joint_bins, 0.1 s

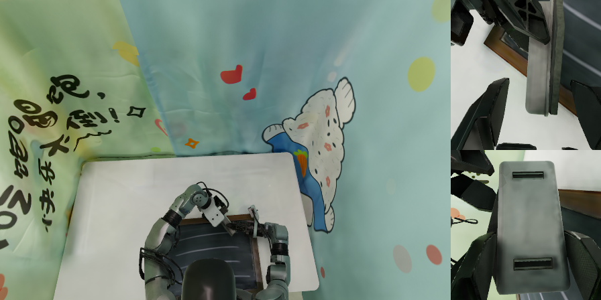R joints -37 -19 -9 23 27 72 76, 264 -54 67, 21 97 -10, 21 -15 -97, 53. L joints -83 29 -56 37 -6 -21 -86, 293 -17 104, -24 -47 -85, -58 77 -26, 53. Camera 69 -15 1066, 47 -3 -88, -3 -100 2

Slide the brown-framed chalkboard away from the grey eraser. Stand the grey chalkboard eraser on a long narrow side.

128 128 128 128 128 128 128 37 123 129 114 130 119 127 135 143
